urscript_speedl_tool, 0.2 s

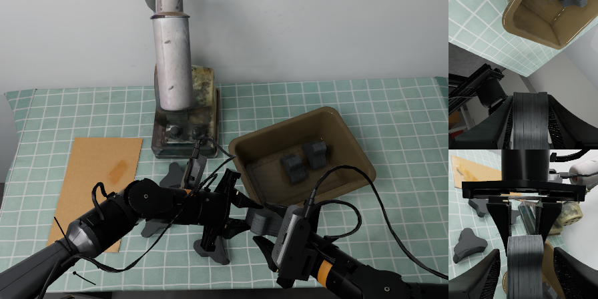R 56 597 159, -63 50 60, 31 -55 77, 57. L 32 626 184, 79 61 7, 33 -51 79, 33. Camera 853, -2 89 45, 100 3 0

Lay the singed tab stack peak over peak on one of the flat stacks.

speedl(in_tool([0.025, -0.009, -0.034, 0.12, 0.47, -0.13]), a=5) # right
rq_move(106) # right
speedl(in_tool([-0.033, -0.006, -0.011, -0.17, -0.48, -0.06]), a=5) # left
rq_move(184) # left
